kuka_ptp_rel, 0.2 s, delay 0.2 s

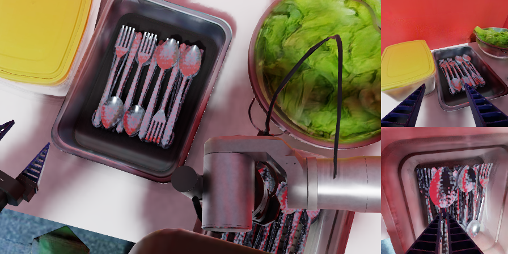R joints -80 -34 83 -117 -70 93 19, 231 -86 109, 7 -21 -98, -10 -97 20, 13. L joints 64 48 9 -137 8 -14 62, 246 304 223, 91 -28 -30, -30 -95 -1, 70. Camera 139 2 1130, 20 5 -98, 25 -97 0

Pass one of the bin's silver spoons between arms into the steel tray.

R: PTP_REL {A1 -4.10, A2 0.51, A3 1.15, A4 2.52, A5 -3.19, A6 -2.79, A7 1.49}
R: GRIP(0.0)
L: PTP_REL {A1 -2.02, A2 1.50, A3 -1.56, A4 -0.41, A5 -0.83, A6 1.90, A7 0.61}
L: GRIP(40.4)
